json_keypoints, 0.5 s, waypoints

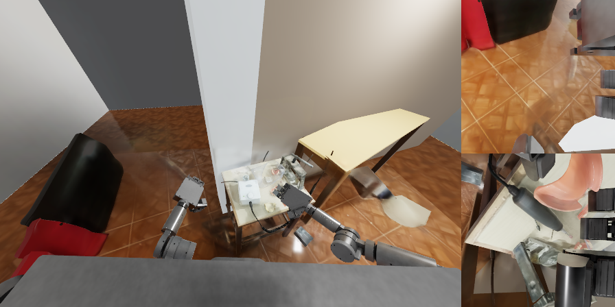R 477 -271 74, 40 -24 -88, -89 -34 -31, 45, tips -58 -64 138, -73 -122 139, -44 -130 133, -5 -90 64. L 430 229 154, -3 34 -94, 97 24 6, 75, tips -58 70 137, -72 151 129, -53 183 130, -11 105 32. Base. Camera 58 -1 807, 73 5 -68, 3 -100 -3
{"right": {"points": [428.6, -241.8, 180.0, 505.6, -259.4, 83.9, 447.5, -281.7, 63.7], "thumb": [-58.4, -63.6, 138.4], "index": [-72.6, -122.0, 139.5], "middle": [-43.6, -129.6, 132.5], "ring": [-5.5, -89.9, 64.0]}, "left": {"points": [433.4, 187.7, 267.1, 476.1, 240.4, 157.3, 383.8, 217.2, 151.6], "thumb": [-58.0, 70.3, 137.2], "index": [-71.9, 151.4, 129.0], "middle": [-52.7, 182.9, 129.8], "ring": [-11.1, 104.7, 32.1]}, "base": [0.0, 0.0, 0.000]}

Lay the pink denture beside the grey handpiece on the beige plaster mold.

{"right": {"points": [426.3, -212.7, 181.5, 500.3, -239.2, 85.3, 441.3, -254.3, 65.4], "thumb": [-58.1, -63.5, 138.3], "index": [-72.6, -121.9, 139.4], "middle": [-43.5, -129.5, 132.5], "ring": [-5.5, -89.9, 63.7]}, "left": {"points": [433.3, 187.7, 267.2, 476.8, 240.5, 157.5, 383.2, 217.0, 151.6], "thumb": [-57.8, 70.9, 136.8], "index": [-71.7, 151.1, 129.0], "middle": [-52.4, 182.4, 129.9], "ring": [-11.0, 104.7, 32.3]}}
